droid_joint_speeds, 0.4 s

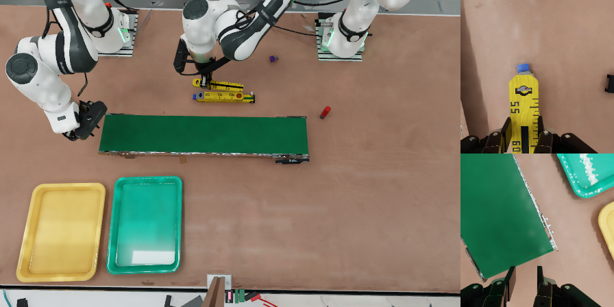R joints 44 0 -35 -135 -2 137 -54, 494 -447 162, 1 0 -100, 91 -43 0, 30. L joints -59 28 -6 -102 5 129 30, 276 -60 119, 0 3 -100, -99 13 0, 34. Camera 865 19 1036, -32 1 -95, -1 100 1

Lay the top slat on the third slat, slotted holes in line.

[0.00, 0.00, 0.00, 0.00, 0.00, 0.00, 0.00, 0.66, 0.03, 0.10, 0.04, 0.01, -0.02, 0.09, -0.06, 1.00]
